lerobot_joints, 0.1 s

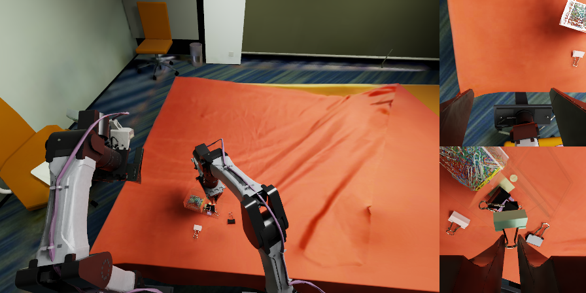R joints 35 120 105 -66 -2 3, 331 7 91, 11 11 -99, 53 -84 -3, 14. L joints 12 85 110 -88 6 10, 270 276 299, 46 -1 -89, 0 -100 1, 87. Camera -80 -40 823, 70 4 -72, 6 -100 1
{"right_j1.pos": 34.5, "right_j2.pos": 120.0, "right_j3.pos": 105.2, "right_j4.pos": -66.3, "right_j5.pos": -1.7, "right_j6.pos": 2.6, "right_grip.pos": 16, "left_j1.pos": 12.1, "left_j2.pos": 84.9, "left_j3.pos": 109.5, "left_j4.pos": -87.8, "left_j5.pos": 5.7, "left_j6.pos": 10.3, "left_grip.pos": 100}

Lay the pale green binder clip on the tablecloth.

{"right_j1.pos": 28.8, "right_j2.pos": 112.6, "right_j3.pos": 95.8, "right_j4.pos": -62.8, "right_j5.pos": -1.2, "right_j6.pos": 2.2, "right_grip.pos": 0, "left_j1.pos": 12.1, "left_j2.pos": 84.9, "left_j3.pos": 109.5, "left_j4.pos": -87.8, "left_j5.pos": 5.7, "left_j6.pos": 10.3, "left_grip.pos": 100}
